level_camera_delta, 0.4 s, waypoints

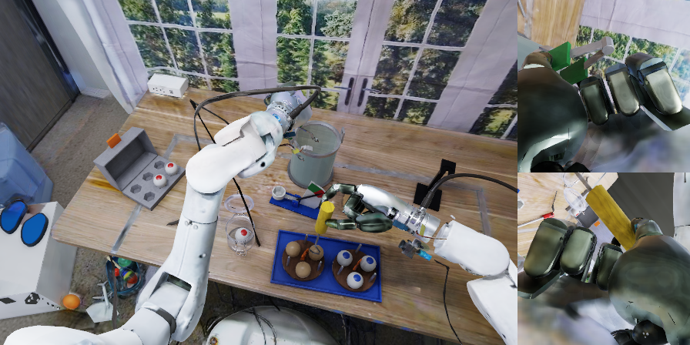R 140 610 344, -92 33 -21, 21 -3 -98, 21, tips -30 -150 240, -31 -186 242, -13 -141 144, 13 -141 142, 25 -150 134. L 64 568 571, -23 80 56, 57 -35 74, 41, tips -40 141 239, -38 194 237, -10 148 141, 10 148 135, 28 157 124. Camera 895, 0 80 60, 100 0 0

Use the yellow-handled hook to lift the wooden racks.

R500499501500500500479t500500500i500501500r500500500l500500500 L410527532483474473502t500501500i500500500
